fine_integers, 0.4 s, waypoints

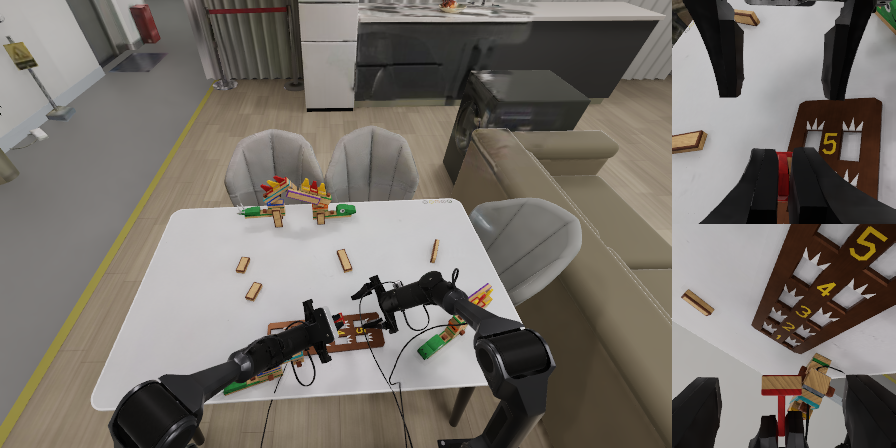R 335 -70 129, 9 77 -64, -84 -29 -47, 64. L 301 3 142, 52 -70 -49, -83 -29 -47, 5. Camera -68 23 907, 69 -3 -72, -5 -100 0
33514,-6954,12919,-19958,11381,4238,6387,30150,345,14189,18841,-17433,14709,530

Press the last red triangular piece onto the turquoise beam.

31833,-5637,14928,-19500,10846,5091,6454,30114,316,14192,18818,-17438,14699,0
